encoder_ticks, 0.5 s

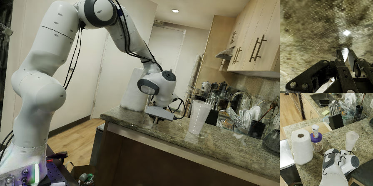R joints 5 12 -15 -125 58 148 -93, 632 -59 19, 44 32 -84, -56 83 2, 16. Camera -215 -656 352, 73 66 -19, 69 -69 23
2101,2186,1882,630,2712,3731,994,16

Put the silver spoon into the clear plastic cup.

2092,2077,1852,676,2580,3595,1344,0
